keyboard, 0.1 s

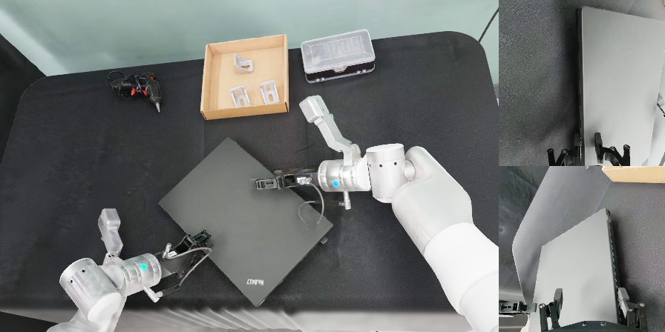R -137 809 370, -86 45 24, 51 70 50, 70. L -275 828 240, 43 78 45, 54 -62 57, 18. Camera 873, -19 88 44, 98 21 0

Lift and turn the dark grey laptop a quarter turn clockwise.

R> d1 s1 e2 L> a4 w5 e2 x12
